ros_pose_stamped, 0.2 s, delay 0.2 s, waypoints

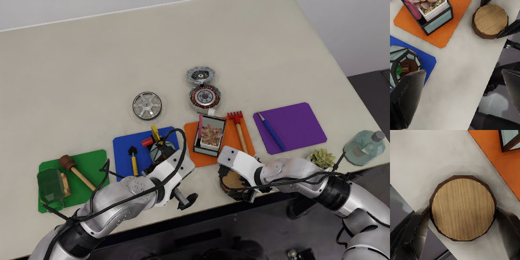R 275 -91 16, 30 39 -87, 79 -62 0, 74. L 273 46 105, 32 -54 -78, -88 -47 -4, 82. Camera 68 60 712, 47 -10 -88, -20 -98 0
right_pose: {position: {x: 0.2748, y: -0.0913, z: 0.0164}, orientation: {x: -0.870, y: -0.422, z: -0.228, w: 0.111}}
right_gripper: {position: 0.0737}
left_pose: {position: {x: 0.2727, y: 0.0463, z: 0.1054}, orientation: {x: 0.806, y: -0.491, z: 0.293, w: 0.154}}
left_gripper: {position: 0.0823}

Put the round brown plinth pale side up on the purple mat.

right_pose: {position: {x: 0.2771, y: -0.0897, z: 0.0364}, orientation: {x: -0.870, y: -0.421, z: -0.231, w: 0.114}}
right_gripper: {position: 0.0322}
left_pose: {position: {x: 0.2725, y: 0.0459, z: 0.1055}, orientation: {x: 0.807, y: -0.489, z: 0.294, w: 0.151}}
left_gripper: {position: 0.0828}
